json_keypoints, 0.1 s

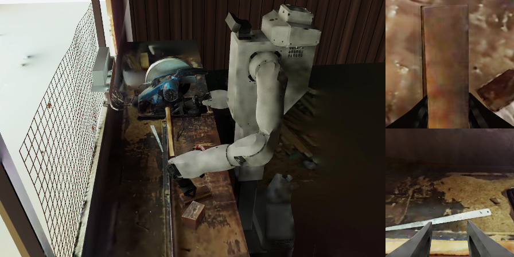R 445 -236 175, 93 0 -38, 0 -100 0, 37. L 392 377 72, -36 -12 -93, -34 94 1, 40. Camera 515 1646 1337, -9 -82 -56, -99 10 0
{"right": {"points": [334.0, -236.1, 220.2, 445.1, -207.1, 175.1, 445.3, -264.4, 175.1]}, "left": {"points": [434.6, 390.8, 183.7, 381.9, 404.9, 72.7, 402.0, 348.2, 72.2]}}

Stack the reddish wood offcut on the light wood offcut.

{"right": {"points": [334.0, -236.0, 220.1, 445.0, -206.9, 174.9, 445.2, -264.5, 174.9]}, "left": {"points": [434.9, 388.2, 175.8, 388.0, 382.1, 65.0, 394.5, 363.2, 65.1]}}
